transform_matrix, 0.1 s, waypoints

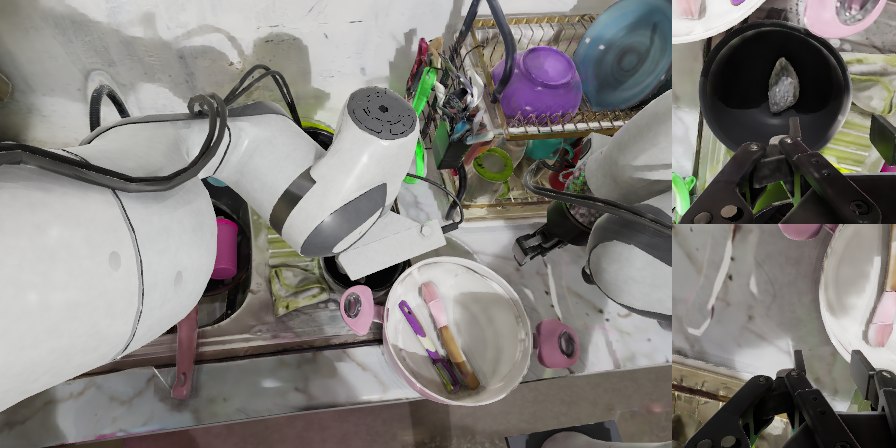R 332 -326 203, 1 0 -100, -26 97 0, 40. L 400 -40 158, 5 2 -100, -26 97 0, 56. Camera 117 53 809, 44 -11 -89, -13 -99 6
right matrix: -0.966 -0.259 0.013 0.332 -0.259 0.966 0.001 -0.326 -0.013 -0.002 -1.000 0.203; gripper: 0.040
left matrix: -0.965 -0.259 0.048 0.400 -0.258 0.966 0.018 -0.040 -0.051 0.005 -0.999 0.158; gripper: 0.056

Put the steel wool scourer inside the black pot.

done
